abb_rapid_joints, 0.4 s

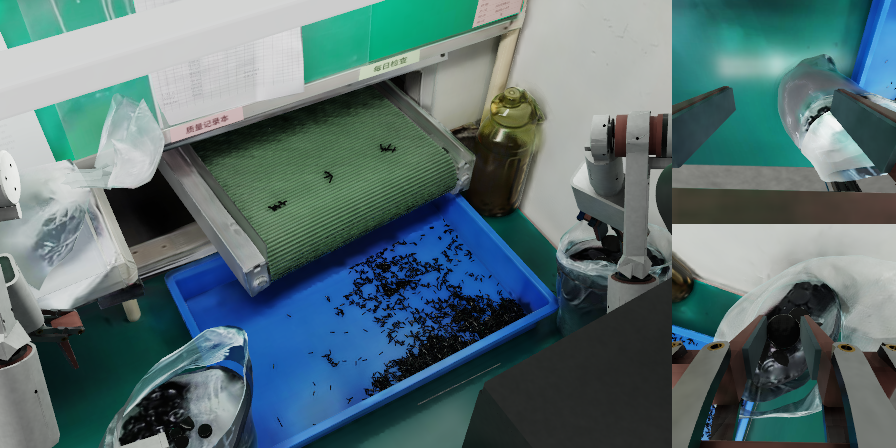R joints 118 -113 -87 -121 -68 125 27, 334 -386 230, 5 -47 -88, -96 -28 9, 31. L joints -128 -89 99 -113 -14 150 -20, 473 407 293, 0 -2 -100, 2 -100 2, 78. Camera -44 300 1014, 58 -33 -75, -49 -87 0
T_ROB_R: MoveAbsJ [118.4,-112.5,-87.2,-121.1,-68.3,125.1,27.2], vmax, fine, tool0;
T_ROB_R: g_MoveTo 31.1;
T_ROB_L: MoveAbsJ [-128.1,-89.2,99.4,-113.4,-14.4,149.8,-20.4], vmax, fine, tool0;
T_ROB_L: g_MoveTo 78.2;

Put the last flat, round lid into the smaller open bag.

T_ROB_R: MoveAbsJ [114.4,-112.0,-83.2,-121.0,-67.5,121.4,26.3], vmax, fine, tool0;
T_ROB_R: g_MoveTo 20.9;
